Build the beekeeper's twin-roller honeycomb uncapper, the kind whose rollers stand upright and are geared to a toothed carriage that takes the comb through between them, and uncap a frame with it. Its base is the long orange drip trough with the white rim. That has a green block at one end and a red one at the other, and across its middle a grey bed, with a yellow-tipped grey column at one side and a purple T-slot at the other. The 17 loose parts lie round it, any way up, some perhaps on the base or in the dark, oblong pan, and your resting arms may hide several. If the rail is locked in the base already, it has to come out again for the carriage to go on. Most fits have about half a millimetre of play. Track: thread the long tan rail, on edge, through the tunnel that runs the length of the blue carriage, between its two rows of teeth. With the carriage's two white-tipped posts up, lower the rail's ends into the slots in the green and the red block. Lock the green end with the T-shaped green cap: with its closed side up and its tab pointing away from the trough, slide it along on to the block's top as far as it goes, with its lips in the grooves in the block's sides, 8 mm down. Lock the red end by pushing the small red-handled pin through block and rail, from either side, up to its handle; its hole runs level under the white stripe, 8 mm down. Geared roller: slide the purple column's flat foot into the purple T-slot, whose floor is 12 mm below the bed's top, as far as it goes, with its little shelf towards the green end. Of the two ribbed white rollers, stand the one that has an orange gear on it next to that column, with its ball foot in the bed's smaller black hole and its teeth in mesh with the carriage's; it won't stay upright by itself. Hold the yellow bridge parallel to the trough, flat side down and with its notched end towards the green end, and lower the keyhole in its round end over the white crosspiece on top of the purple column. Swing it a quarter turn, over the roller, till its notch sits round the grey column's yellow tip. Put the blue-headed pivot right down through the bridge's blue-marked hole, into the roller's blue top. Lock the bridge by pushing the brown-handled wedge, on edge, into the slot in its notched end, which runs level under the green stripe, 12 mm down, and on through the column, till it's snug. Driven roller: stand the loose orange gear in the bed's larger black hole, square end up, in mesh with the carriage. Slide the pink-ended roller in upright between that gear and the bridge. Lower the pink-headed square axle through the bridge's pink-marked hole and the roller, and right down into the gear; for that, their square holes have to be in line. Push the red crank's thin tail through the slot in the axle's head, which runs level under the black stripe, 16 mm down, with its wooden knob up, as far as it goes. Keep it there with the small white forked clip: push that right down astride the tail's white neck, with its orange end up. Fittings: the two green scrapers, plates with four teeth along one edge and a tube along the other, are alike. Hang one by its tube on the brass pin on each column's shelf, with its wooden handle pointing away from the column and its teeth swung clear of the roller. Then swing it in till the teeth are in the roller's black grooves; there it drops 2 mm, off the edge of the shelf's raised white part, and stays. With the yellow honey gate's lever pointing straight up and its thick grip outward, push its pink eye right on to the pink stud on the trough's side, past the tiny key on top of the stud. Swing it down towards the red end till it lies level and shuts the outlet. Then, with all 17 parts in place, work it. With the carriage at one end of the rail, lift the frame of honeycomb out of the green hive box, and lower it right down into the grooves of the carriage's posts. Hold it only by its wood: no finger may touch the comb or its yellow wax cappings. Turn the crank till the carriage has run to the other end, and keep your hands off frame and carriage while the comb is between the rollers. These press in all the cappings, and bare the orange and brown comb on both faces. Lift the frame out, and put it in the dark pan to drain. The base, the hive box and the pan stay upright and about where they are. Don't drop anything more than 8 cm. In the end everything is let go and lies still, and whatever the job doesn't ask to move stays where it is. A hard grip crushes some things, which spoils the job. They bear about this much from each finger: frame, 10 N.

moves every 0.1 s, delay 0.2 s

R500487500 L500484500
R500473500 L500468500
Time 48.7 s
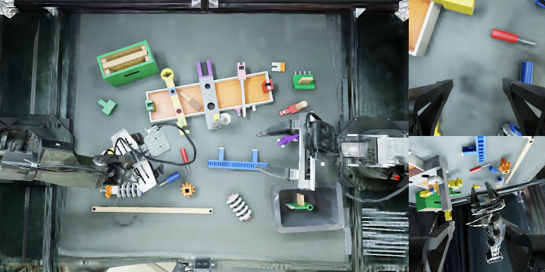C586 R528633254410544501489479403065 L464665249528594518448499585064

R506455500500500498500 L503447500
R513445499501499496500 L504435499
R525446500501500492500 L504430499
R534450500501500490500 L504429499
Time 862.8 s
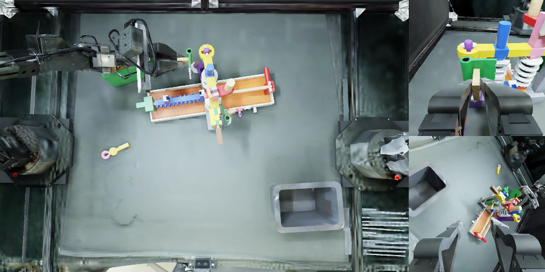C586 R570592245431572500441444558040 L486642305595529509490499600007

L505497497
L505497498
L505497498
L505497498
L505497498
L505497498
L504497498
L503498498
L502499498
hold
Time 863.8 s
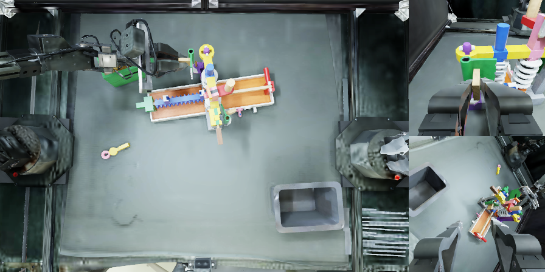C586 R570592245431572500441444558040 L487641305595529509491498600007

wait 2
L503499500
L505501500501498499494
L507501501
L505502500500498500494
L502501501
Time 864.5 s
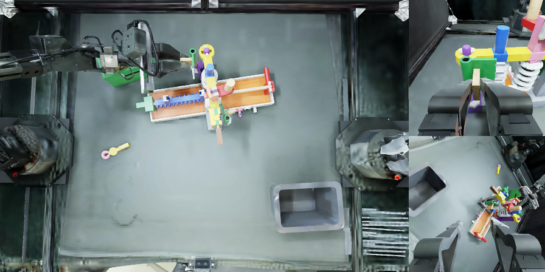C586 R570592245431572500441444558040 L488641305596527510490497599007

hold
hold
hold
L500502501
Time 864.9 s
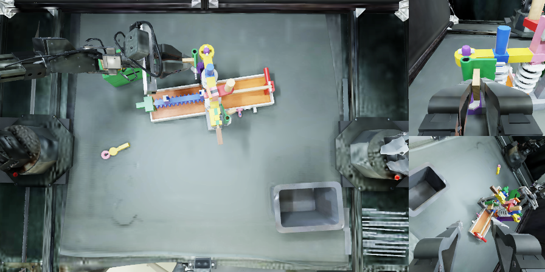C586 R570592245431572500441444558040 L489641305595528511489498599007

L500505501500499499494
L500504501
L500502499
L499502498
L499502498
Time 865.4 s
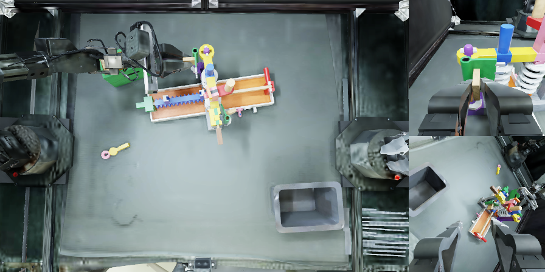C586 R570592245431572500441444558040 L489642306596527512488497599007

L499502498
L499501498
L499501498
L499501498
L499501498
L499501498
L499501498
L498502499
L499501499
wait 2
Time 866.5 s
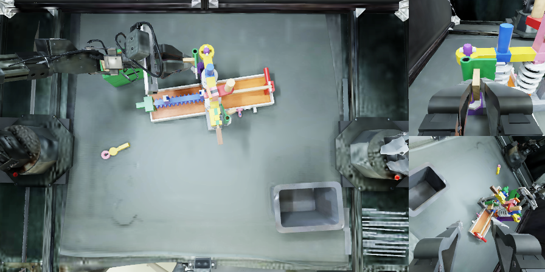C586 R570592245431572500441444558040 L489642305596526512488497599007

L499502499
L499504500
L499505499
L499506499
L499504500
L499503500
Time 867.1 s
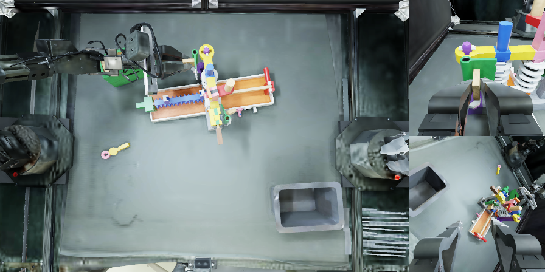C586 R570592245431572500441444558040 L489643305596526512488497599007

L499503500
L499503500
L499503500
L499503500
L499503500
L499502500
L499502500
L499502500
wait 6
L500503500
L500505500
L500507500
L500506500
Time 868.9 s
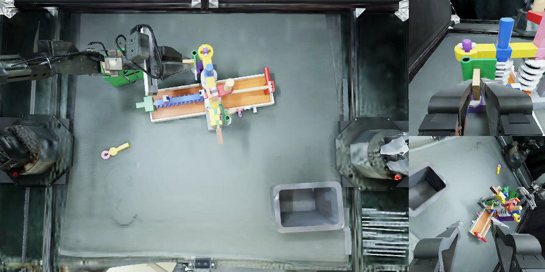C586 R570592245431572500441444558040 L489645305596527512488497599007

L500506500
L500506500
L500506500
L500506500
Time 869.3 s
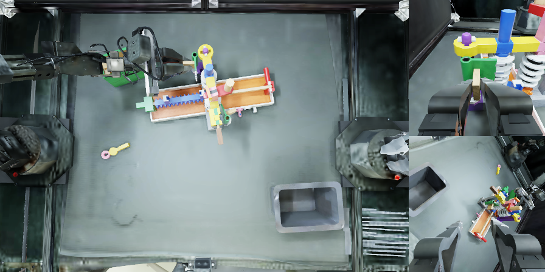C586 R570592245431572500441444558040 L489647305596527512488498599007

L500506500
L500506500
L500505500
L499505500
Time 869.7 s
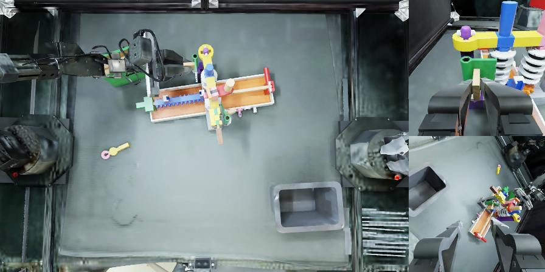C586 R570592245431572500441444558040 L489649305596526512488497599007

L499506500
L499505500
L499503500
L500500500500500500494
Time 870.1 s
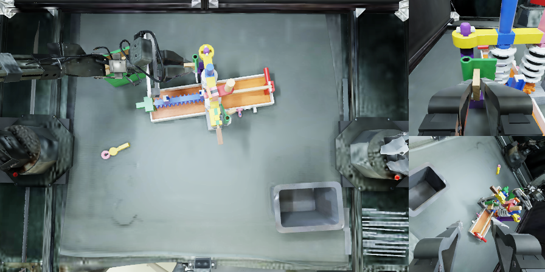C586 R570592245431572500441444558040 L489650305596525512488497599007

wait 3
L500502500
L499503500499500501494
L499503500
L499503500
L499503500
L499503500
L499503501
L499503500
L499503500
L499503500
L499504500
L499505500
L499506500
L499505500
L499505500
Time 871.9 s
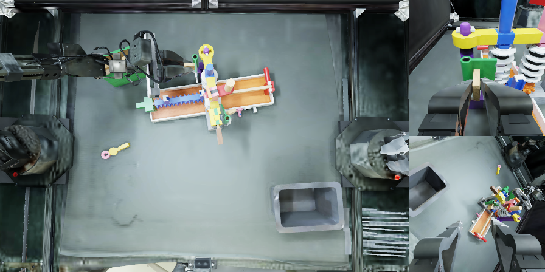C586 R570592245431572500441444558040 L489650305596525512489497599007

L499506500
L499505500
L499505500
L499505500
L499505500
L499505500
L499505500499500502514
L499505500499500502505
L499504501
hold
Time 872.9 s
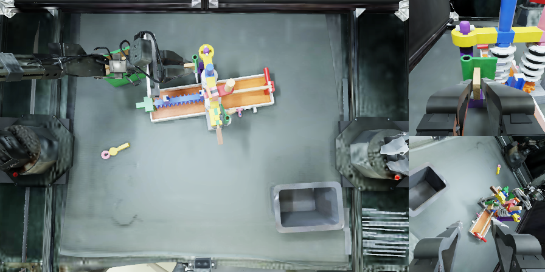C586 R570592245431572500441444558040 L489651305596527511489497599015

L500498502
L500498501
L500498501
L500498501
L500498502
L500495502499501500500
L500493501499503500500
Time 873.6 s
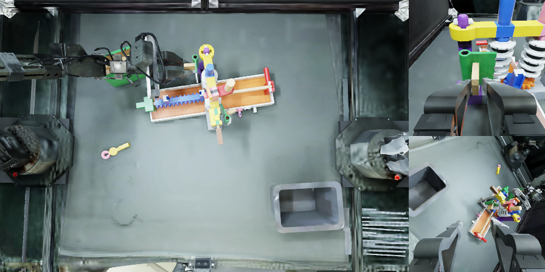C586 R570592245431572500441444558040 L489652304596527511489498599012

L502491503500497500500
L503489505502491499500
L504489502502488498500
L503490501501487498500
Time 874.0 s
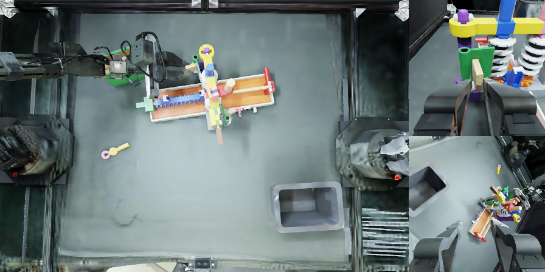C586 R570592245431572500441444558040 L488652304595530513487499599012

L503492500500487498500
L503492499500487498500
L503493499500487499500
L503492499501487498500
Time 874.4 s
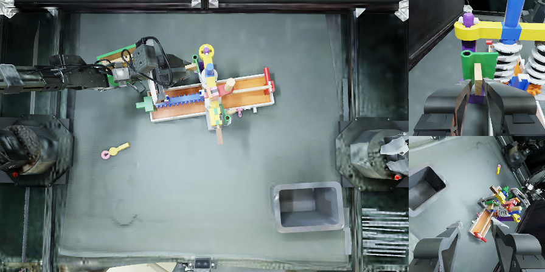C586 R570592245431572500441444558040 L489652304591529528471498596012

L503493499500487498500
L503493499500487498500
L503493500500487498500
L503493500500487499500
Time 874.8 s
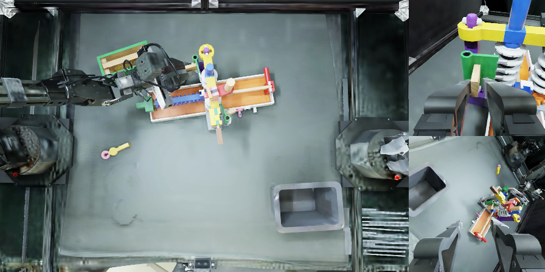C586 R570592245431572500441444558040 L490652304586529542456497590012

L503492500500492498500
L504491500500496497500
L504490502501499497500
L505490502
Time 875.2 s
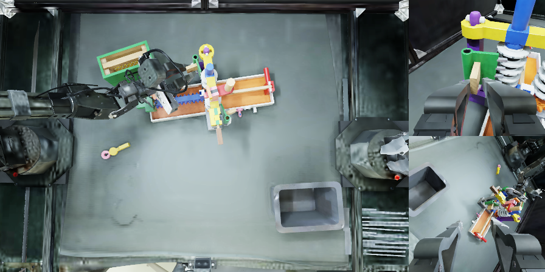C586 R570592245431572500441444559040 L490652304580530551447498585012

L505491501
L504491501
L505491501
L505491501
L505491501
L504492501
L505491501
L504492501
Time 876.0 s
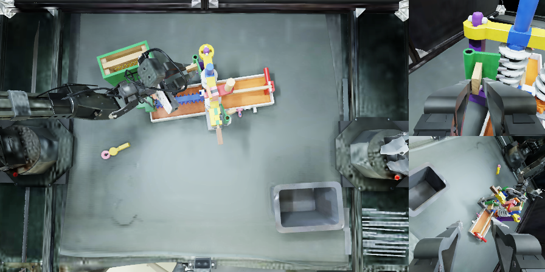C586 R570592245431572500441444559040 L490652304580529552446498584012

L503494501
L502495500
L501496500
L501496500
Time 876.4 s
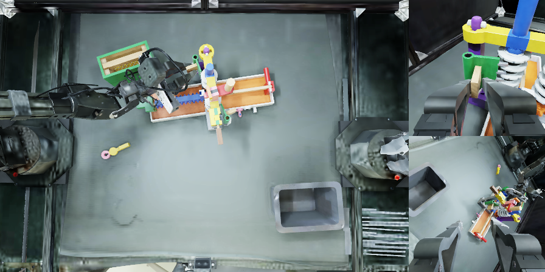C586 R570592245431572500441444559040 L491651304581528552447498584012

L501496500
L502495501
L501496500
L501496500
L501497500
L501497500
L501497500
L501497500
L501498500
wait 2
L502499499500494500500
L502500499499488500500
L502501497498490499500
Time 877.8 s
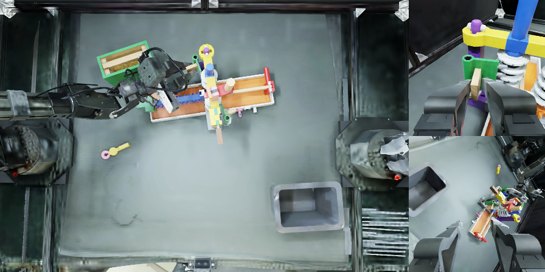C586 R570592245431572500441444559040 L491650305580528554445497583012

L501504498498495500500
L500506499
L500506499
L500507499
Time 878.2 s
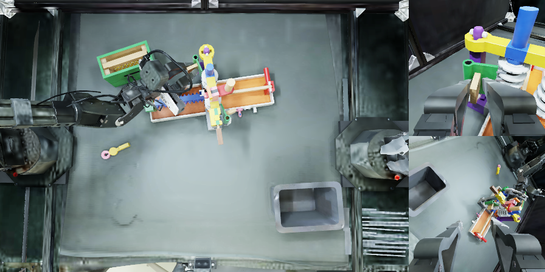C586 R570592245431572500441444559040 L492649304575527560438499578012

L500506499
L500506499
L500506499
L500506499
L500506499
L500506499
L500504499
L500503499
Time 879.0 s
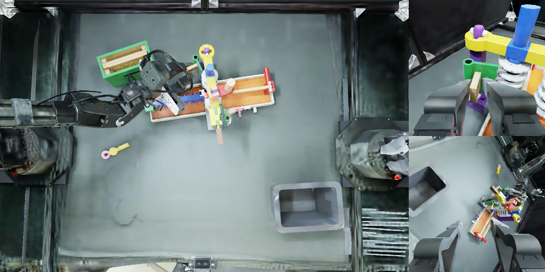C586 R570592245431572500441444559040 L492649304575528560438498578012

L500503499
L500502499
hold
hold
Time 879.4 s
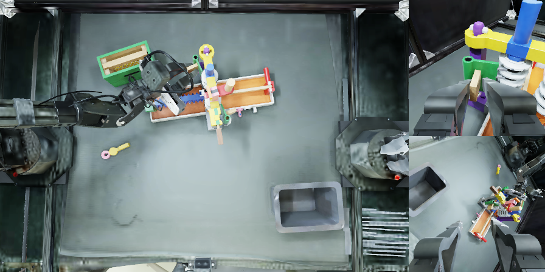C586 R570592245431572500441444559040 L492650304575528560438498578012

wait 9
L501500499500500500509
L500500500500500500509
L500500500500500500506
L500499502
L499500502
L499500502
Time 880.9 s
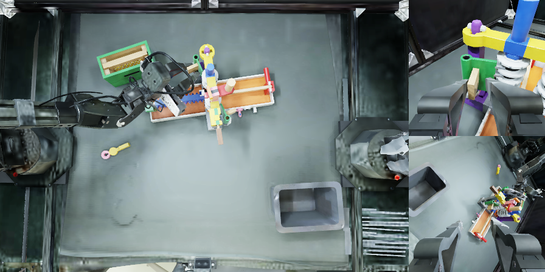C586 R570592245431572500441444559040 L492650303575528560438498579021

L487496493
L476492485
L477490485
L481481480503503501500
L482474472506507503500
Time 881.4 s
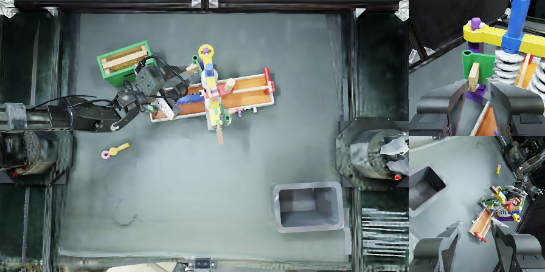C586 R570592245431572500441444559040 L487649300575529559438498579021

L488476470507512506500
L495482472508514509500
L498490476510515511500
L499492475510515511500
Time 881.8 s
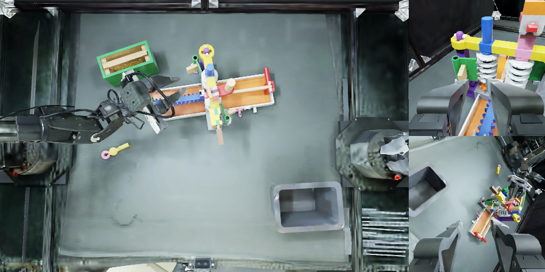C586 R570592245431572500441444559040 L484641290581529552450487585021

L499494476510515511500
L498495477511515511500
L497496479511515511505
L497496479511515510505
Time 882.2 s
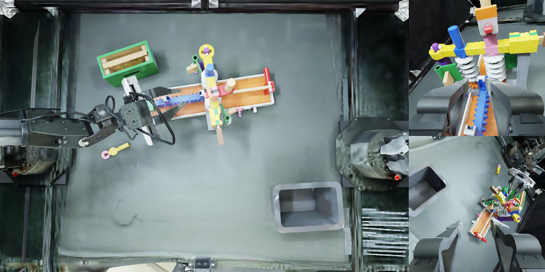C586 R570592245431572500441444559040 L484639281585534540470469590021

L497497480511515510505
L497497480511515510500
L496497481511516509500
L496496482511515508500
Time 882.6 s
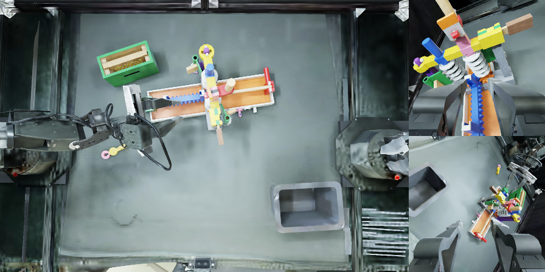C586 R570592245431572500441444559040 L483639273586541528494453588027

L495496484512515508505
L495496484512515508505
L495497485512515508505
L494497485512515508500
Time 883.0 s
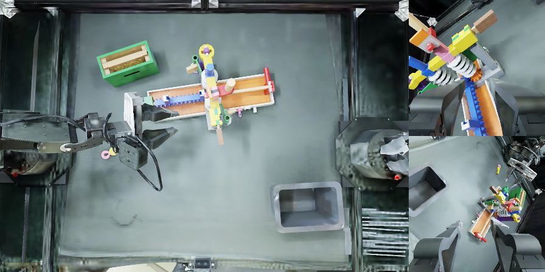C586 R570592245431572500441444559040 L480639267586548518517441579031

L493498485511515508500
L492498486511515507500
L491499487511515507500
L491499488512515507500
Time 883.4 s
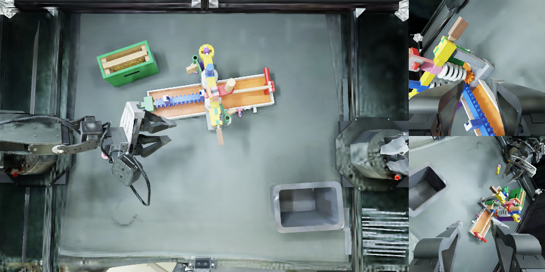C586 R570592245431572500441444559040 L477639261583555508539432563034

L490500489512515508506
L490500490513516507506
L489501490512516507505
L488502491511515507500
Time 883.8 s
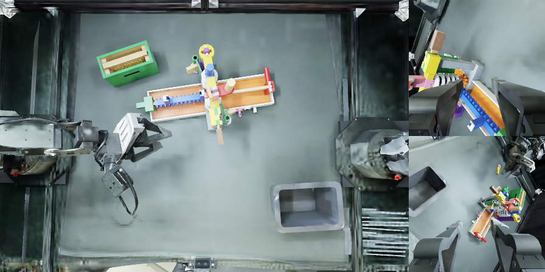C586 R570592245431572500441444559040 L473640257578563501557429541039

L488502492510515507500
L487502492511515508500
L487502493511515508505
L486503493511516508505
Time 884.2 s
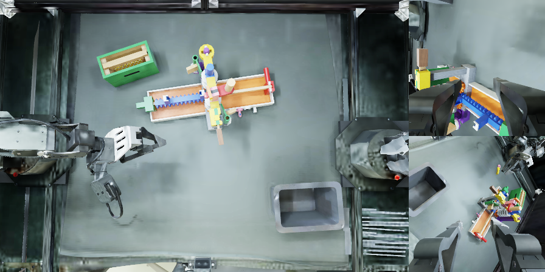C586 R570592245431572500441444559040 L469641254571570496570430517040

L486503494510516507505
L485503495510516507500
L484504496510516508500
L484504496510516508500
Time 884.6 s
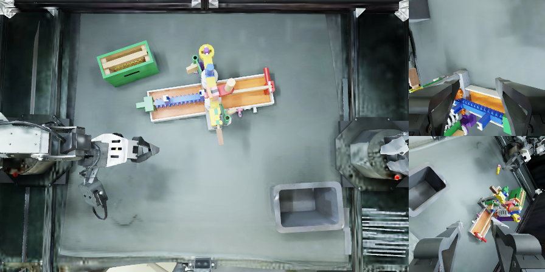C586 R570592245431572500441444559040 L463643252563578492577437491047

L484504497509516508500
L483504497509516508500
L483505498509516509500
L481506498509516509500
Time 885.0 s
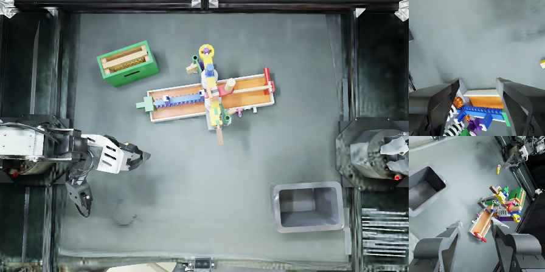C586 R570592245431572500441444559040 L457645251552585490578448466047

L481506500509516509500
L481506500508517510500
L480507501508517510500
L480507501508516510500
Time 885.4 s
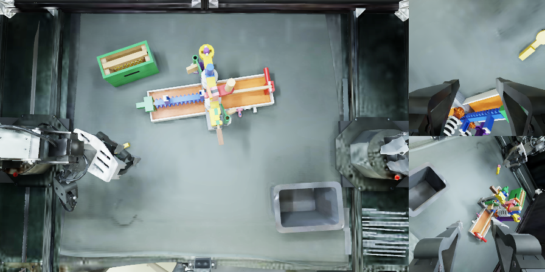C586 R570592245431572500441444559040 L451647251540591491573462444047

L479507501507516511500
L478508502507517512500
L478510503506517512500
L478511503506517512500
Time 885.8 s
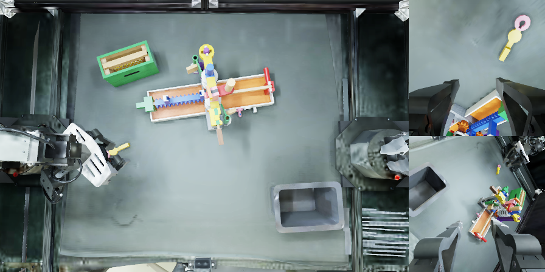C586 R570592245431572500441444559040 L444649251527596493562477425047

L476514504506516514500
L476516504505514514500
L481513503503510511500
L485515501502506508500
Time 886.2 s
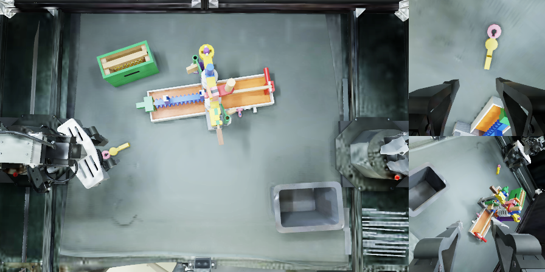C586 R570592245431572500441444559040 L438652252513599496547490412047

L488516501501503507500
L489516501501503507500
L490515501501502506500
L491513501500501505500
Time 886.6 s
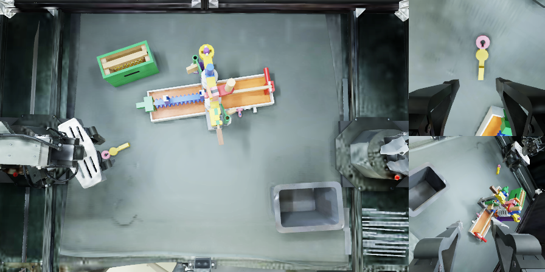C586 R570592245431572500441444559040 L435656253507600498542495409047

L492510500500501504500
L494510501500500504500
L494511501500500503500
L494511501500500503500
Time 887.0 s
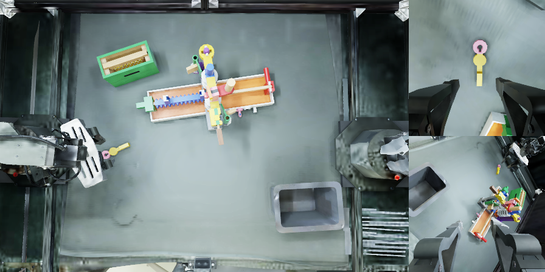C586 R570592245431572500441444559040 L434658253505600498540497409047

L494511501499499503500
L494508501499499503500
L494506501500499503500
L494505501500499503500
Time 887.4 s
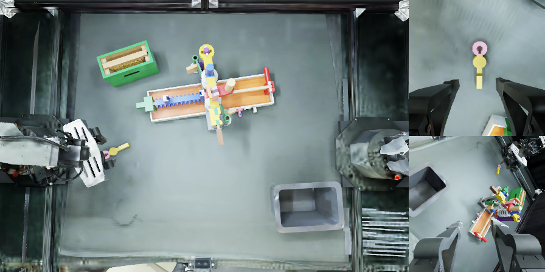C586 R570592245431572500441444559040 L434660253505600498539496408047

L494505501500499503500
L494505501499499503500
L493505500499499503500
L494504501500499503500
L494504501500499503500
L494504501500498503500
L495504501499498503500
L495504501
L495504501
L495504500
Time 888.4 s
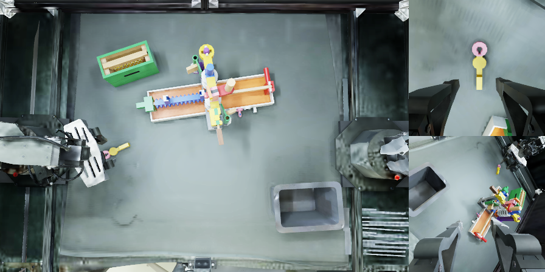C586 R570592245431572500441444559040 L434661253504600498539497408047

L495504500
L495503501
L495503501
L495502501
L495502501
L496503501
L496502501
L496502501
L496502501
L496502501
L496502501
L496502501
L496502501
L496502502
L496502502
L496502502
L496502502
L496502502
L496502502
L496502502
L496502501
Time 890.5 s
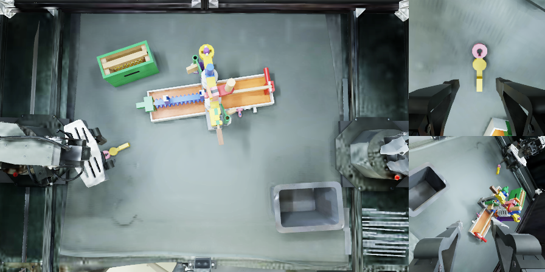C586 R570592245431572500441444559040 L433661252503600498540497408047

L497502500
L498501500
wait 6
L499503501
L499506501
L500507500
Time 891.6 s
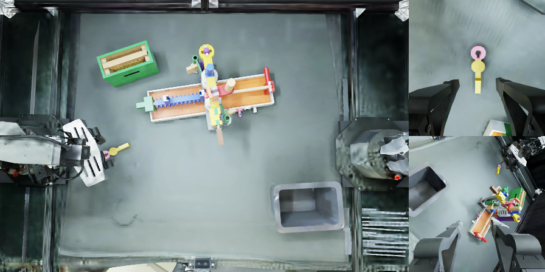C586 R570592245431572500441444559040 L432661253502600498540497409047

L500507500
L500507501
L500507500
L500507500
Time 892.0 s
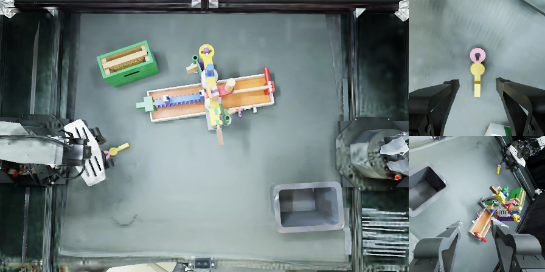C586 R570592245431572500441444559040 L432664253502600498541497409047

L500508500
L500507500
L500507501
L500507501
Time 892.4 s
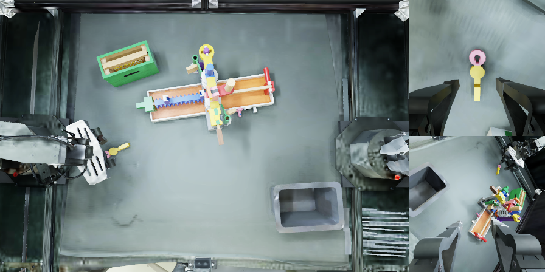C586 R570592245431572500441444559040 L432666253502600498541497409047

L500507500
L500508500
L500508500
L500508500
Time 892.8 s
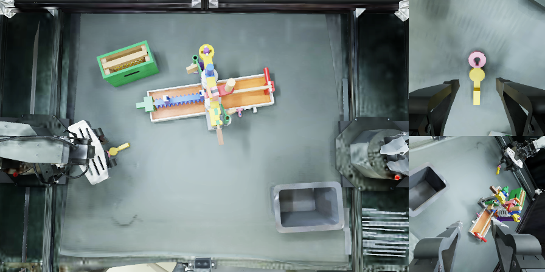C586 R570592245431572500441444559040 L432668253502600498541497409047

L500506500
L500505500
L500506500
L500507500
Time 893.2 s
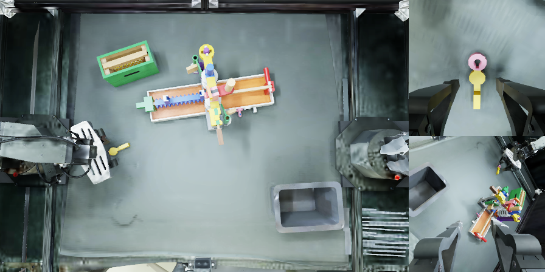C586 R570592245431572500441444559040 L432670253502600498541497409047

L500505500
L500504500
L499505500
L499505500
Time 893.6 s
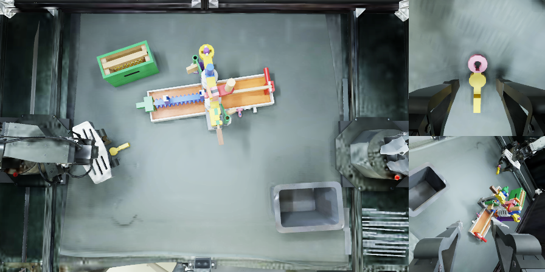C586 R570592245431572500441444559040 L432672253502600498541497409047

L499505500
L500504500
L500505500
L500500500
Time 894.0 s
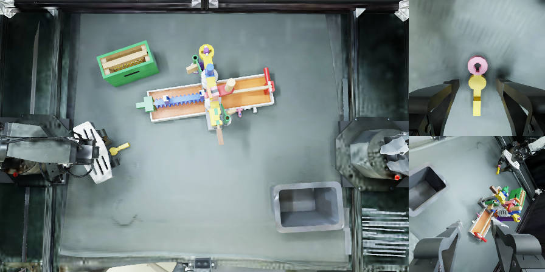C586 R570592245431572500441444559040 L432673253502600498541497409047

hold
L499500500
L499499500
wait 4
L501499500500500499460
